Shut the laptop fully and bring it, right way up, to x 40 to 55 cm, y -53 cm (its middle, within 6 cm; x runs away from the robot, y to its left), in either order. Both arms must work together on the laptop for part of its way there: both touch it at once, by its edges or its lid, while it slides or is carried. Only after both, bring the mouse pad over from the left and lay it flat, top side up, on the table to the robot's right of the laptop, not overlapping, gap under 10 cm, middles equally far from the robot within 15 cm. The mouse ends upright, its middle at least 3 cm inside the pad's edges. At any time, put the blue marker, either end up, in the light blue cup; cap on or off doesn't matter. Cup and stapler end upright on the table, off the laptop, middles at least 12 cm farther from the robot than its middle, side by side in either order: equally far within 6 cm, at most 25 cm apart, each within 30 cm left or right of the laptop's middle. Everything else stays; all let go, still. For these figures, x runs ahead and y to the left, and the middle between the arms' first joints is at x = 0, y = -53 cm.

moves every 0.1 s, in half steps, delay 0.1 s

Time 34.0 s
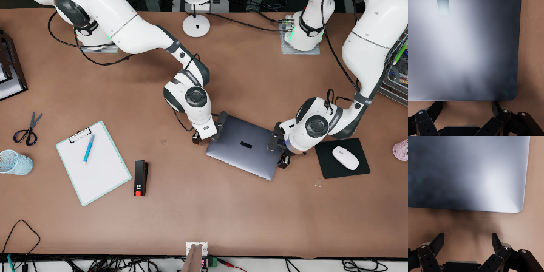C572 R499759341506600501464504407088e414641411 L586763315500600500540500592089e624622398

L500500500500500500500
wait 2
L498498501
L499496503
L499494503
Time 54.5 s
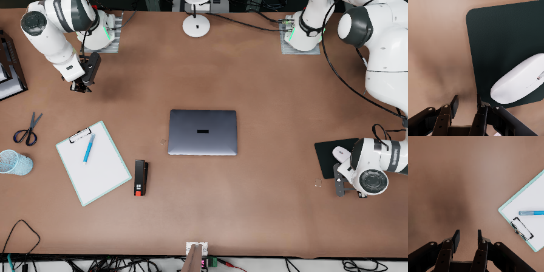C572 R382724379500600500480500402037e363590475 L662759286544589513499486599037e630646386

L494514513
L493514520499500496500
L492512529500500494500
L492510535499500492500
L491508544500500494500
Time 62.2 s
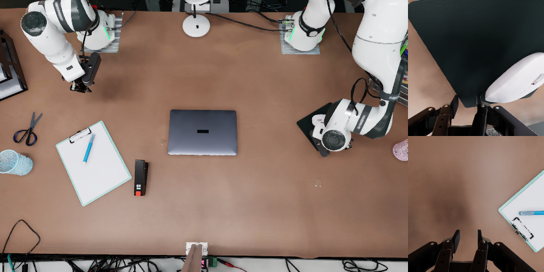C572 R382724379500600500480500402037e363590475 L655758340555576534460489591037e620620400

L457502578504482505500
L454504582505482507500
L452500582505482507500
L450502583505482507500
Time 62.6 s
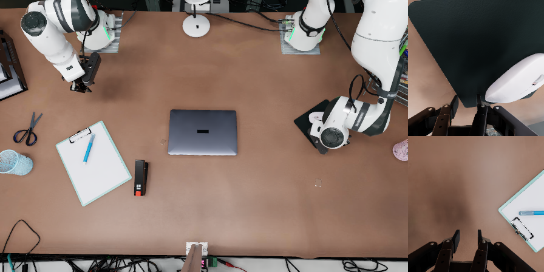C572 R382724379500600500480500402037e363590475 L652758344553576536455489589037e619618401

L449500584505482507500
L446496583504482505500
L445490581504482505500
L445494579504482505500
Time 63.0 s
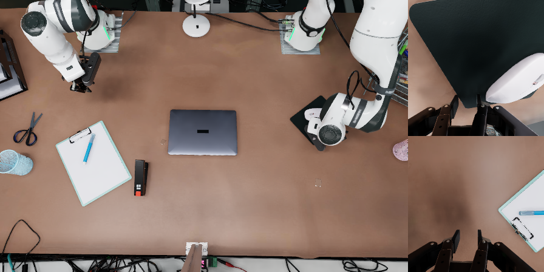C572 R382724379500600500480500402037e363590475 L648758350551577539450489586037e619617403

L446492576504482505500
L441488580504480505500e497468531
L433486588504478505500
L430490591504478505500e494466534
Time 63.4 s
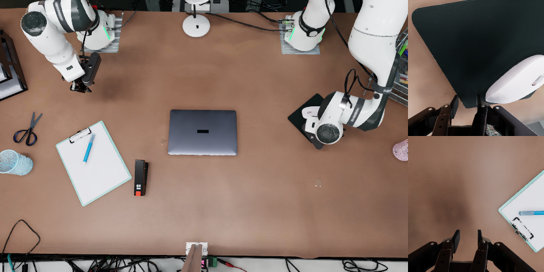C572 R382724379500600500480500402037e363590475 L646758352549577541447489584037e618616404

L422490598504478505500
L430494587504482505500
L441496574502484506500
L448500565501484504500
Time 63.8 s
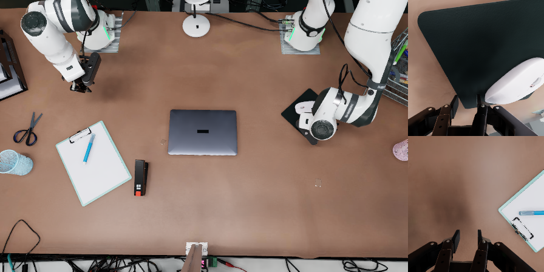C572 R382724379500600500480500402037e363590475 L638758360546577545441488580037e617614405

L449504562501484504500
L447504563502486506500
L443502565502486506500
L440506566502486506500
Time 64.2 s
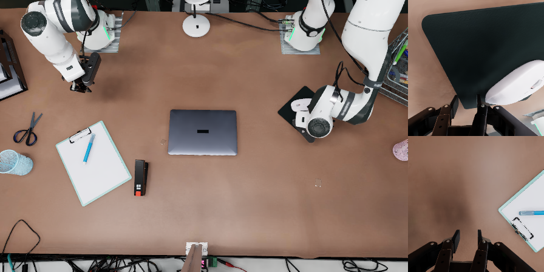C572 R382724379500600500480500402037e363590475 L634758363544576547437489577037e616614406

L438510567502486506500
L438504567502486506500
L437506565502486506500
L437506565502486506500
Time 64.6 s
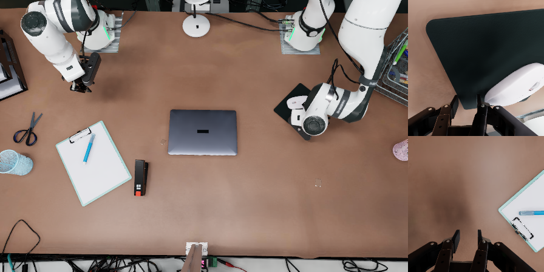C572 R382724379500600500480500402037e363590475 L629758367542576549434489574037e615613407

L438508562502486506500
L438504562502486506500
L436498563503486507500e496480523
L440496562503486507500
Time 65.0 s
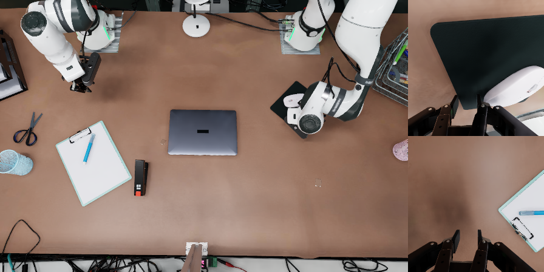C572 R382724379500600500480500402037e363590475 L625758369541576550432490572037e614612408

L433494566503486507500e495478526
L428494570503486507500
L440498562502490506500
L459500550500492504500
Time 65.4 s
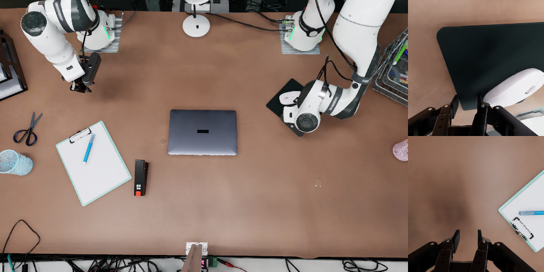C572 R382724379500600500480500402037e363590475 L619758372538576552429488569037e613612409

L467504543500492504500
L468500540500492504500
L464500541500490504500
L459498544500490504500
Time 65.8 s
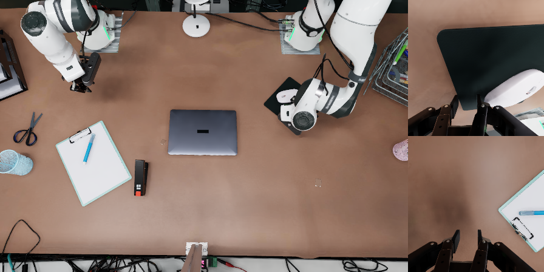C572 R382724379500600500480500402037e363590475 L617758374538576552428489568037e612612409

L463498542500492506500
L468498540500494506500
L468498540500494506500e500484517
L468498540500494506500
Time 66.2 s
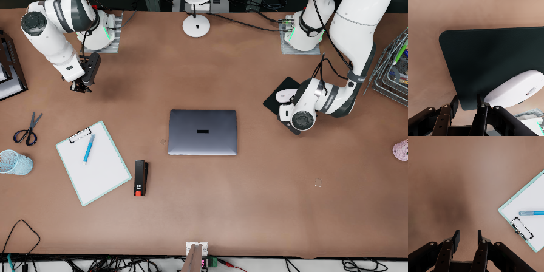C572 R382724379500600500480500402037e363590475 L616758375537576553427489568037e612612409

L471498537500494506500
L500500500500500500500
L500500500
hold
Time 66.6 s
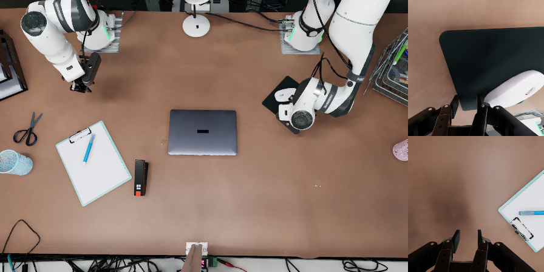C572 R382724379500600500480500402037e363590475 L615758375537576553427489568037e612611410

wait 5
L503502501501512502500
L504504500500526506500
L505508509500526506500
L503512518500520504500
L501510525498512505500
L498508533498508505500
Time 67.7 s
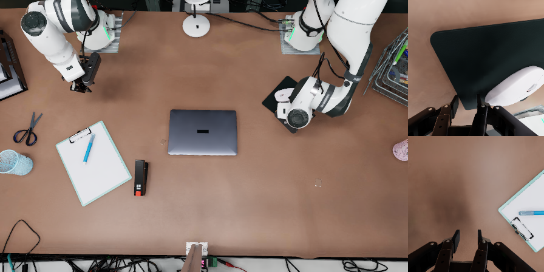C572 R382724379500600500480500402037e363590475 L616758375541576551433488573037e611611410

L495506538498506505500
L495504543498504505500
L493502548
L492504552500500504500
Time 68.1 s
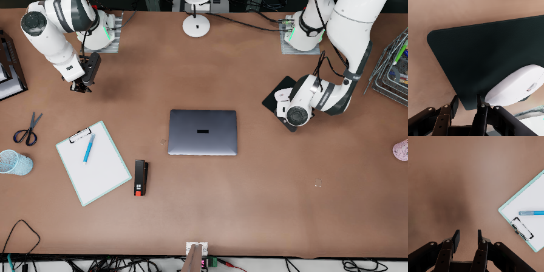C572 R382724379500600500480500402037e363590475 L615758376541576549434488574037e611611411

L491504555501498504500
L490506557501494504500
L484506564501492504500e506482521
L480504572501490504500
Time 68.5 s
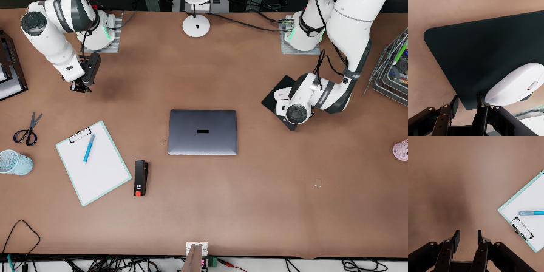C572 R382724379500600500480500402037e363590475 L615758377541577549434488574037e611610412

L473504575501488504500
L468504574500486504500
L463500572500484504500
L458502570500484504500
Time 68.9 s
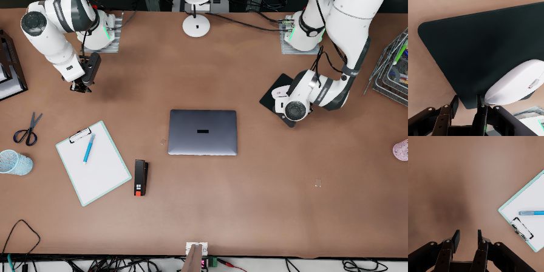C572 R382724379500600500480500402037e363590475 L613758382540576551431489572037e611609413

L454496569500484504500e500480528
L446498576500482504500
L438494584500480504500e498476533
L430490591500478504500
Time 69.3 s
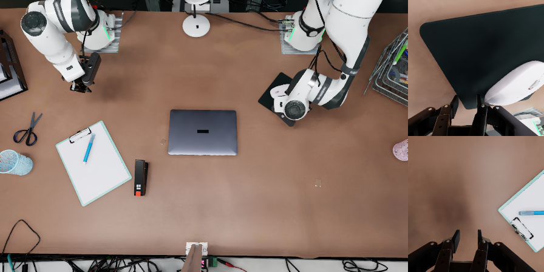C572 R382724379500600500480500402037e363590475 L611758384538576552428489569037e611608413

L438492579500482504500
L447486563499484503500
L441490565499480503500e499480530
L433488571499480503500
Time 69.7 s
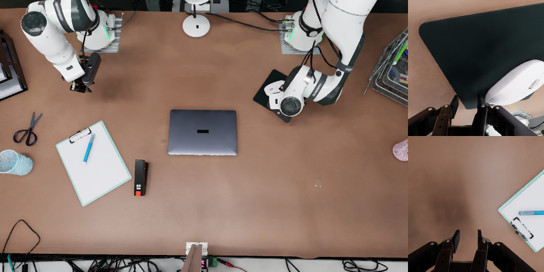C572 R382724379500600500480500402037e363590475 L605758389535576554424489565037e610608415

L440492562497484503500
L447492550497486503500
L451496545497486503500
L450498543497486503500
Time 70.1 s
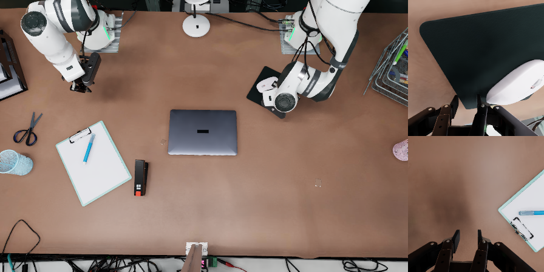C572 R382724379500600500480500402037e363590475 L597758395532576556420489560037e608607416

L447498542499486503500
L446494542499486503500
L445498540499486503500
L448494537499486503500
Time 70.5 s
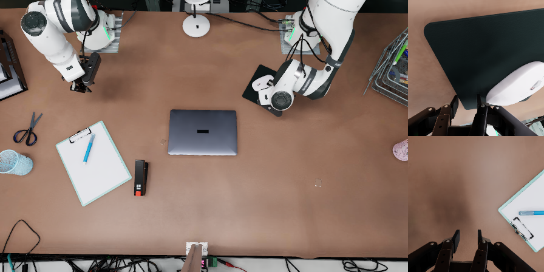C572 R382724379500600500480500402037e363590475 L592758398529577557418489556037e607607417

L450496536499486503500
L449498535499488503500
L453496533499488503500
L454498531499488503500
